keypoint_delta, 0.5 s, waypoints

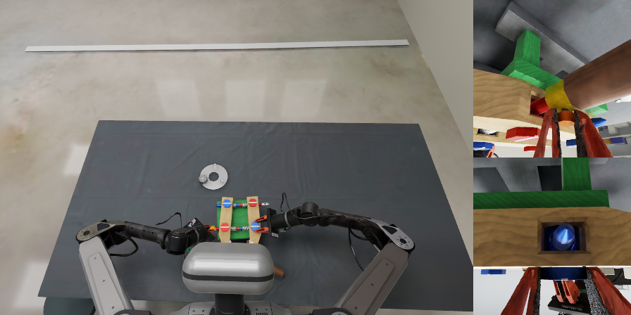R 65 1071 296, -77 64 -2, 2 0 -100, 32. L -119 1073 288, 35 84 41, -71 -5 70, 12. Camera 1212, -1 87 50, 100 2 0

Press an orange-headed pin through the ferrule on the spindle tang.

R500500500501500468500500532 L500510502509501490491500507
